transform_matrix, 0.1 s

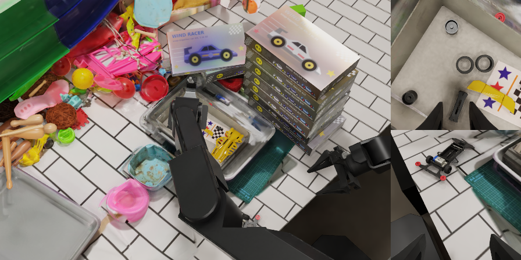R 263 -78 108, 41 71 -57, 87 -50 0, 59. L 633 18 57, 25 -26 -93, -75 -66 -2, 24. Camera 122 459 1151, 38 -34 -86, -67 -74 0
right matrix: 0.286 0.866 0.411 0.263 0.495 -0.501 0.710 -0.078 0.821 0.000 -0.572 0.108; gripper: 0.059
left matrix: 0.614 -0.749 0.251 0.633 -0.703 -0.663 -0.258 0.018 0.359 -0.018 -0.933 0.057; gripper: 0.024

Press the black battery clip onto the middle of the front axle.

right matrix: 0.286 0.865 0.412 0.263 0.494 -0.501 0.710 -0.078 0.821 0.000 -0.571 0.108; gripper: 0.060
left matrix: 0.623 -0.747 0.232 0.627 -0.702 -0.665 -0.255 0.016 0.345 -0.004 -0.939 0.037; gripper: 0.026
